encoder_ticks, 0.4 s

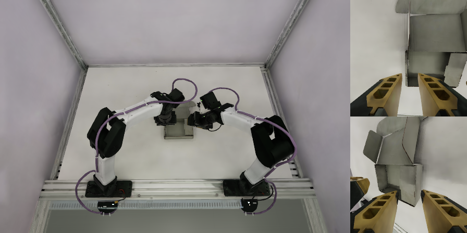R joints 27 95 55 -25 -20 34, 297 -84 70, 18 48 -86, 1 -87 -49, 42. L joints -43 110 84 -56 -8 -44, 301 57 87, 19 2 -98, 3 -100 -2, 30. Camera -157 11 955, 49 0 -87, -1 -100 0
2361,3134,2673,1767,1821,2436,42,1556,3301,3001,1414,1952,1548,30

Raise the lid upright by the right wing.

2361,3134,2673,1767,1819,2436,42,1610,3391,3139,1315,2004,1598,40
